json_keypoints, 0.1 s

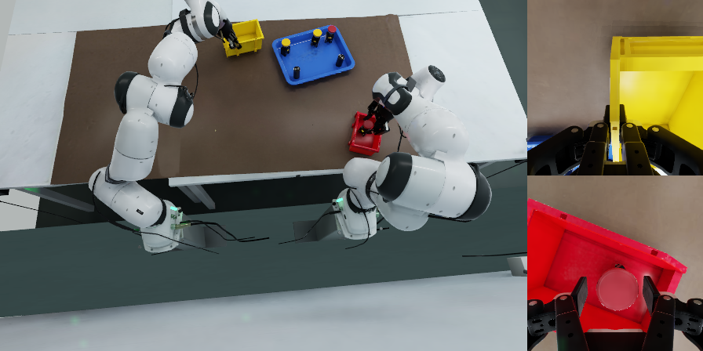R 282 -475 70, -1 29 -96, 100 5 0, 61. L 712 40 82, 10 -42 -90, 98 20 2, 10. Camera -243 -16 1138, 30 -2 -95, -6 -100 0
{"right": {"points": [283.0, -509.4, 185.0, 241.1, -476.5, 70.1, 322.1, -472.5, 70.3]}, "left": {"points": [700.3, 90.1, 190.4, 726.7, 43.1, 82.2, 697.3, 37.2, 81.7]}}

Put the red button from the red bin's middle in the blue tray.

{"right": {"points": [289.7, -507.9, 180.2, 267.6, -473.6, 65.6, 307.4, -471.0, 65.7]}, "left": {"points": [714.6, 90.9, 173.2, 735.8, 42.6, 65.0, 716.3, 38.1, 65.0]}}
